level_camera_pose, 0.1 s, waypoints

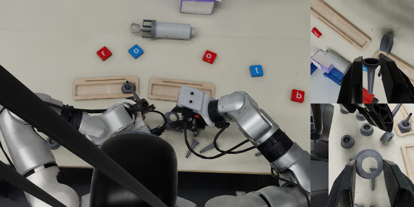R 45 845 337, -77 63 11, 17 4 98, 31. L -33 876 380, 27 82 51, -83 46 -30, 21. Camera 955, 0 91 40, 100 0 0
R511711334423563511517504598031 L492719345527582551417546470021

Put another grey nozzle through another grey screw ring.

R512708338427568502518516597020 L493718343527575560408538494009
